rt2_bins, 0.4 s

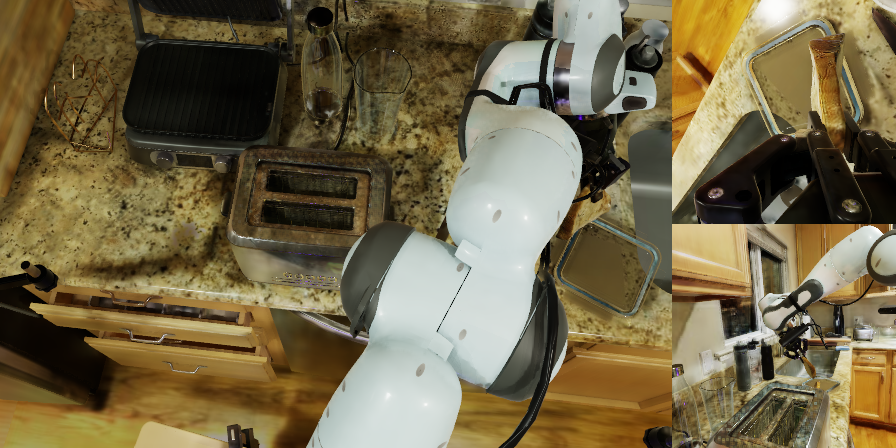R 646 -302 161, -33 -38 -87, 59 63 -50, 16. Camera 93 -14 1056, 40 11 -91, 26 -97 0

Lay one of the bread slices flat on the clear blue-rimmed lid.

0 119 102 106 111 152 148 254
